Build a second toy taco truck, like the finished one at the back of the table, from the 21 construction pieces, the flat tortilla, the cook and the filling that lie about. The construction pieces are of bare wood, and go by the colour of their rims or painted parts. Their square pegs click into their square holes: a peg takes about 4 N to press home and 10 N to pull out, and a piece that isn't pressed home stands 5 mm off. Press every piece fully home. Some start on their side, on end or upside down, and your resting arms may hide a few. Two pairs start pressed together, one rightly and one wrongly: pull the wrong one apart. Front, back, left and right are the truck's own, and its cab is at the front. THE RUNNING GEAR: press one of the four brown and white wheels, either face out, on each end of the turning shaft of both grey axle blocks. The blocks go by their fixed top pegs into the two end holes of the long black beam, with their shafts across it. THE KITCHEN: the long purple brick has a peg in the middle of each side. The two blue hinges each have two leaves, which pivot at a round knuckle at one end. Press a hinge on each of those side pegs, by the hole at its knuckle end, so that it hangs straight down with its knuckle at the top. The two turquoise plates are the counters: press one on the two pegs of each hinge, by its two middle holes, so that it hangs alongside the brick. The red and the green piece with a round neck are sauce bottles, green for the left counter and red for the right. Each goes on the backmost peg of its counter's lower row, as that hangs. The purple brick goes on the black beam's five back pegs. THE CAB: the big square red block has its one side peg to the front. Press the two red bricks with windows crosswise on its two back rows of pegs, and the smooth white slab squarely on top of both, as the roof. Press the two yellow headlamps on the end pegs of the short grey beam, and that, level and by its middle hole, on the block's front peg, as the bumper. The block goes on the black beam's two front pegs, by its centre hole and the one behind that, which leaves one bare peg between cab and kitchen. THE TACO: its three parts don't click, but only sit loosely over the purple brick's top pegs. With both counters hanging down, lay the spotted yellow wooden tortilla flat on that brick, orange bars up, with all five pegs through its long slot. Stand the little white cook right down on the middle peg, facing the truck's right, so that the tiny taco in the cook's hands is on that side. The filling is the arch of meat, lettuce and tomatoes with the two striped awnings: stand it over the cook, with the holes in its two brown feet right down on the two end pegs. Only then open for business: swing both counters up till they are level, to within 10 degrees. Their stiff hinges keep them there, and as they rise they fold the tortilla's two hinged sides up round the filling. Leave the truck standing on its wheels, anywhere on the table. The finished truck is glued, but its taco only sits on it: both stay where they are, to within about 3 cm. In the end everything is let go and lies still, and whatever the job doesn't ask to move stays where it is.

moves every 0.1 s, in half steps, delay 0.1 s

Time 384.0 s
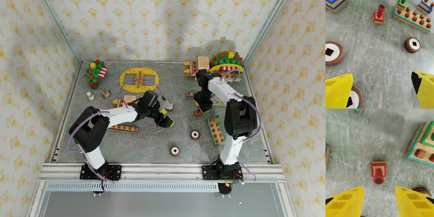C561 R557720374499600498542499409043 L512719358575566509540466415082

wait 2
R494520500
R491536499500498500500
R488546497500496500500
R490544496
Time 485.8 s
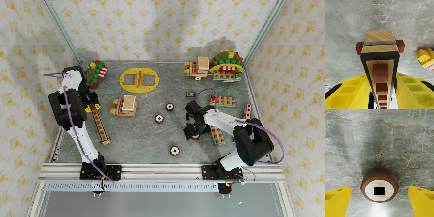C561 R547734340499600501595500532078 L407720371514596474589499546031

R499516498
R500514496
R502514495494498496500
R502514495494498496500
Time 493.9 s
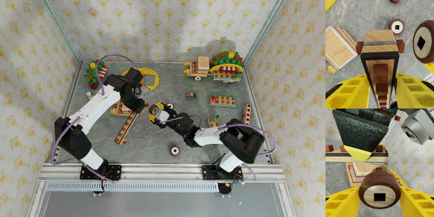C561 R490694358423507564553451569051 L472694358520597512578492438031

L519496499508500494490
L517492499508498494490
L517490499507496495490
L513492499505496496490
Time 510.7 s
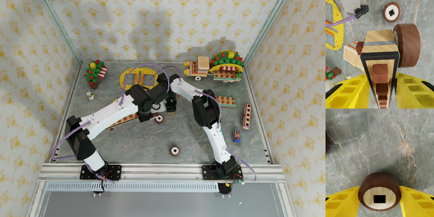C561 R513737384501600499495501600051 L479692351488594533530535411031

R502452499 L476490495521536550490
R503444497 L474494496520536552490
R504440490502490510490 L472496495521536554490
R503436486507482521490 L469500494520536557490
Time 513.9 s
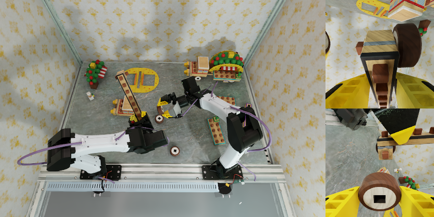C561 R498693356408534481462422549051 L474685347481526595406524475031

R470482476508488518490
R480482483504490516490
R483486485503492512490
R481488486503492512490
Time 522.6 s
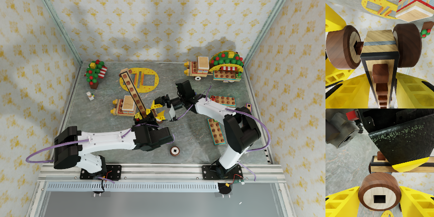C561 R491691352406527477466417544051 L479683349481526595407527474031

L514492503504500483490
R497502497 L514492503505500485490
R497500497 L514492503505500485490
R497502497 L512492503505500485490
R497502497 L512492503505500485490
R497502497 L514492503505500485490
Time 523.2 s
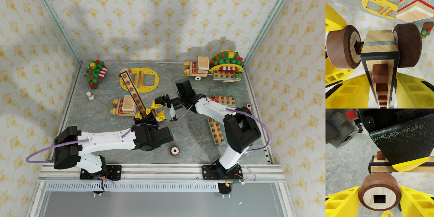C561 R491691352406526477466417544051 L480683350481526595408528474031

R496502495 L512494503505500485490
R496502495 L513494501505500485490
R496502495 L512494502505500485490
R496502495 L512494502503500486490
R496502495 L512494502503500486490
R497500497 L502496499503500492490
R498500501 L493500499502500495490
R498500501501500502490 L488502497502500499490
L482504494501500502490
L476504495498500505490
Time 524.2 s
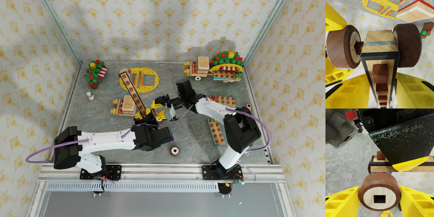C561 R491691352406526477466417543051 L479683350481525595408530474031

L471506493497500508490
L466508492497500512490
L466510491496500517490
L468512492494502518490
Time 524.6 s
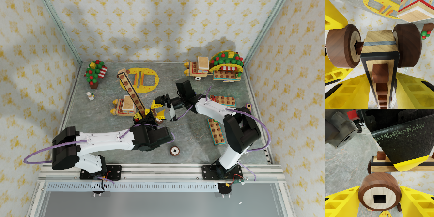C561 R491691352406526477467416542051 L479683349481525595409532474031

L471512493495502519490
R502500504 L472512490495502519490
R502500504 L474512489494502522490
R502500504 L474512489494502522490
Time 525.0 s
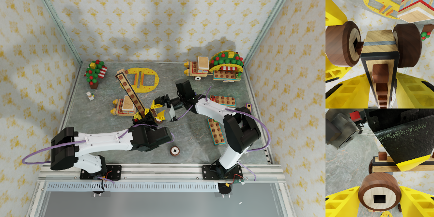C561 R491691351406526476466416543051 L478683349482525595410534474031

R502500504 L473512492494500522490
R502500504 L473512492494500522490
R502500504 L473512492492502523490
R502502504 L475512491493502525490
L475512491494502522490
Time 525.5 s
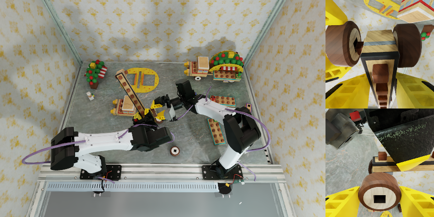C561 R491691351406525476466416543051 L478683349482525595410535474031

R502500504 L477512492494502522490
L480508493495502519490
L487504495496502517490
L492504497497500512490
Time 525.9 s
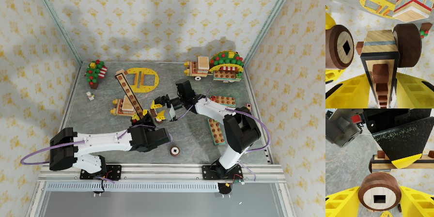C561 R491691351406525476466416543051 L476684349481525595408530473031

L497502497497500508490
hold
hold
L505500502
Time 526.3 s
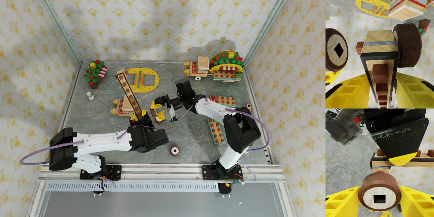C561 R491691351406525476466416543051 L474684348479525594407524473031

L507500501
L507500501
L507500501
L507500501
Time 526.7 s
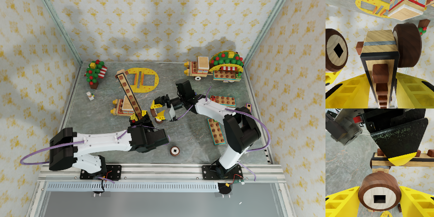C561 R491691351406525476466416543051 L474684348479525594407524473031

L505500502
hold
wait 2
L507500497508500499490
L510500493514500498490
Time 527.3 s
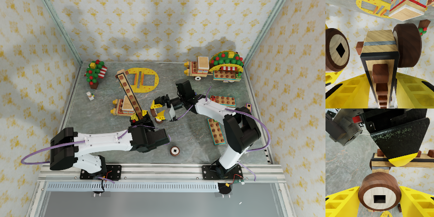C561 R491691351406525476466416543051 L475685348479525594407524473031

L510498493514500498490
L510494498512498497490
L508490503510498498490
L510490504508498499490
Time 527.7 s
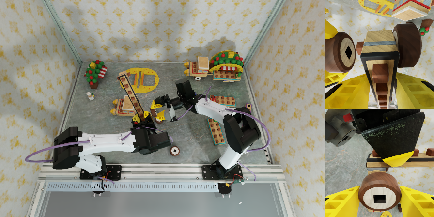C561 R491691351406525476466416543051 L477685347480522595407526475031

L508488503506498500490
L505490502
L500492500
L496494500
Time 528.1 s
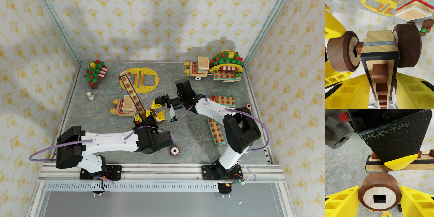C561 R491691351406525476466416543051 L479685348480522596408528474031

L494494500
L494494500504500505490
L496496500
L496498500
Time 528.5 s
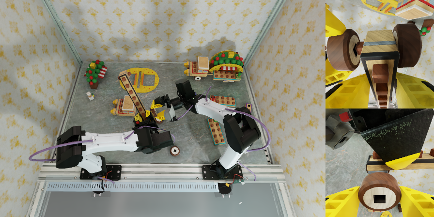C561 R491691351406525476466416543051 L479684348480520596408529474031

L496500500
L496502500
L497502499
L497502499
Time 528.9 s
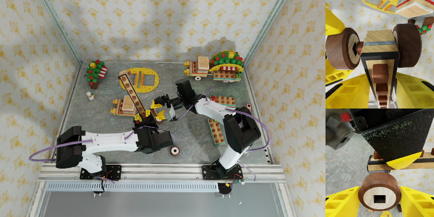C561 R491691352406525477467416543051 L479684348479519596407528475031

L497502499
hold
hold
hold
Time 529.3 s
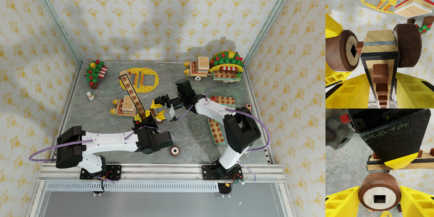C561 R491691352406525477467416543051 L479684348479519596407526475031

hold
hold
L502496499498500501490
L504494500498502505490
L504494500499502507490
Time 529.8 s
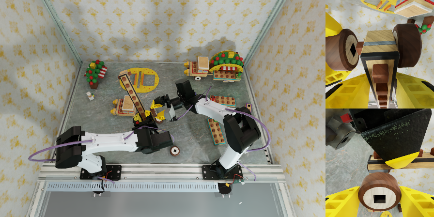C561 R491691352406525476466416543051 L478684348479519596407526475031

L504494500
L503494501
L503494501
L503494501
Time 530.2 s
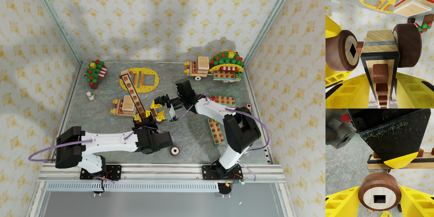C561 R491691352406525476466416543051 L478684348480519596406523475031

L503494501
L503494501
L503494501
L503494501
L503494501
L503496501
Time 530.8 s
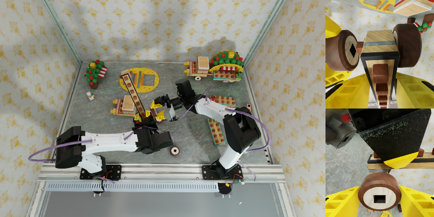C561 R491691352406525476466416543051 L479684348480519596406523475031

hold
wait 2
L507498501501500491490
L515496505504500483490
L512496503504500483490
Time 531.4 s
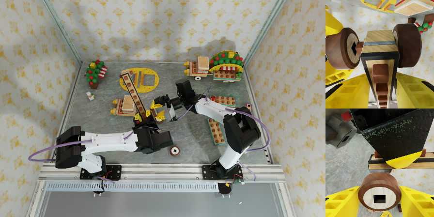C561 R491691352406525476466416543051 L479683348480519596406524476031

L510498502503500488490
R499502498 L512496502503500486490
R498504494499498498490 L519494503504500479490
R495504493 L523492503504500474490
R495506493 L527490502505500470490
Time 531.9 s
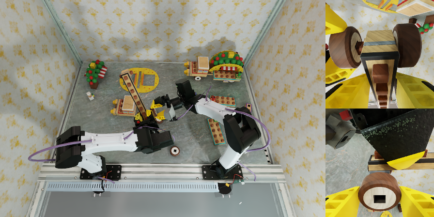C561 R491691352406526476466416543051 L480683348480519596406526476031

R492506491499496498490 L533488501507502465490
R491508489 L540484503506502458490
R491508489 L540484503506502458490
R491508489 L540484503506502458490
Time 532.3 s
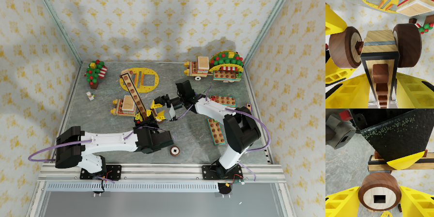C561 R491691352406526476466416543051 L480683348480519596406526476031

R491508489 L540484503506502458490
R491508489 L538484503506502458490
R491508489 L538484503506502458490
R492506491 L534488503507502465490
R495506493 L527490502505500470490
R495504493 L527490502506500467490
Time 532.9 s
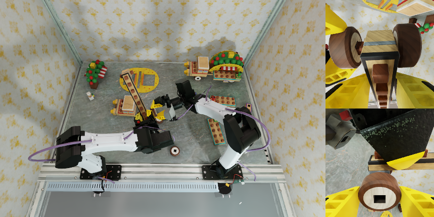C561 R491691352406526476466417543051 L480683348480519596406525476031

R496504495500498500490 L522492501504500474490
R497504499 L516496502504500479490
R499504498 L516496502504500479490
R497504497 L516496502504500479490
R497502497 L516496502504500479490
R497504499 L516496502504500479490
R497504499 L516496502504500479490
R497504497 L516496502504500479490
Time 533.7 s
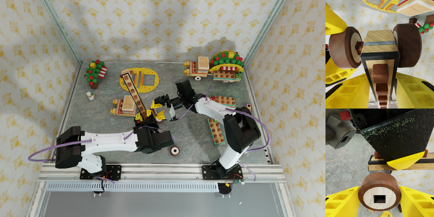C561 R491691352406526476466417543051 L480683348481519596406526476031

R497504497 L514496503503500481490
R497504497 L513496501503500481490
R496504495 L513496501503500481490
R496504495 L513496501503500481490
R496504495 L513496501504500483490
R496504495 L513496501503500481490
R496504495 L513496501503500481490
R496504495 L513496501502500484490
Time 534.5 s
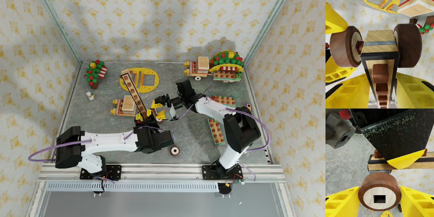C561 R491691352406526476466417543051 L480683348481519596407527476031

R494504496 L512496502502500484490
R494504496 L512496502503500486490
R493504494 L512496502503500486490
R493502494 L512496502503500486490
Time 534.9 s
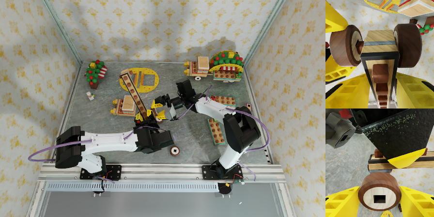C561 R491691352406526476466417544051 L480683348481519596407528476031

R493502494 L512496502503500486490
R493502494 L512496502503500486490
R496500495502500499490 L502500499501500491490
R497500497 L493502499500500496490
R497500499 L488504497499500498490
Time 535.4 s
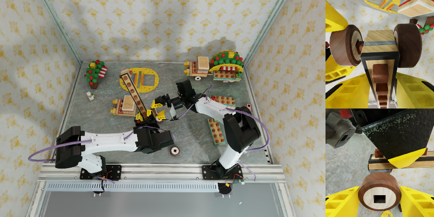C561 R491691352406526476466417544051 L480683348481519596407528476031

L483506496499500503490
R498502496 L479510496497500508490
R498504496 L474514496497500514490
R498504496 L471516493495500519490
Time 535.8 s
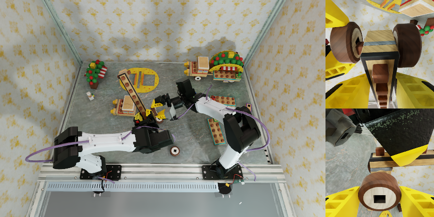C561 R491690352406526476466416543051 L480682348481519596408532476031

R498504496 L469518494494500522490
R498504496 L472520495495500524490
R498504496 L474520494493500525490
R501502497 L474522496493500525490
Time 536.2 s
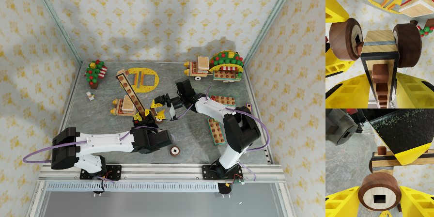C561 R491691352406526476466416542051 L479681348482519597409534476031

L477522497493500525490
L477522497494500526490
L477520497493500525490
L481516497494500522490
L482512499495500519490
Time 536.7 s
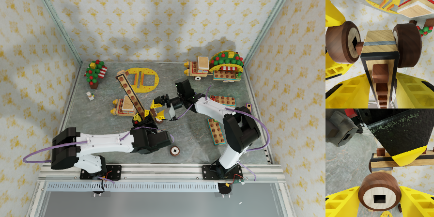C561 R491691352407526476465416543051 L478683348481519596408532476031

L482514499495500519490
L484512498495500519490
L488506498496500517490
L491504499497500512490
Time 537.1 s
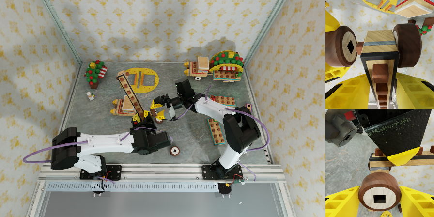C561 R491691352407526476465416543051 L477684347481519596407528476031

L494502500497500508490
hold
hold
hold
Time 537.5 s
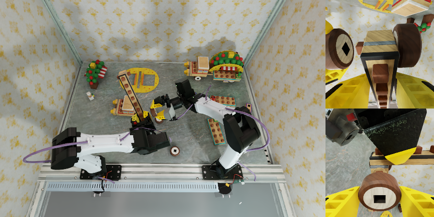C561 R491691352407526476465416543051 L476684347480519596406523476031

hold
hold
L502502504493500494490
L503502507487500490490
L502502510481500486490
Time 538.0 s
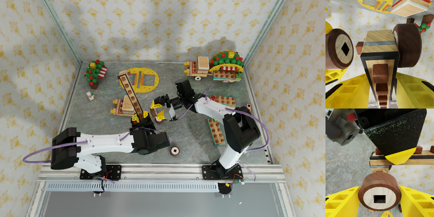C561 R491691352407527476465417543051 L476684347480520596406523476031

L504500514480500483490
L514494512484500483490
L524490510490502487490
L526488506495502489490
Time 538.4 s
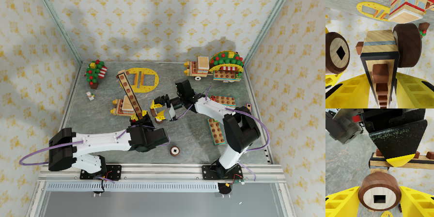C561 R491691352407527476465417543051 L475685348481529594407524473031

L520492507497500493490
L516494506500500494490
L516496506
L513498505
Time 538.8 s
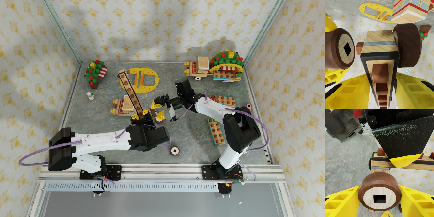C561 R491691352407527476465417543051 L476684348482531593407526474031

L513498505
L513498505
L510500504
L506500504
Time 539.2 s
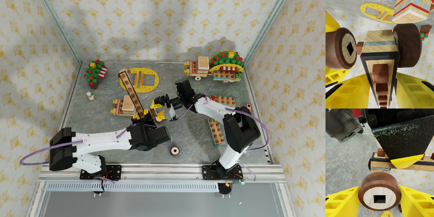C561 R491691352407527476465417543051 L477684349482531593407526474031

L503500503
hold
hold
hold
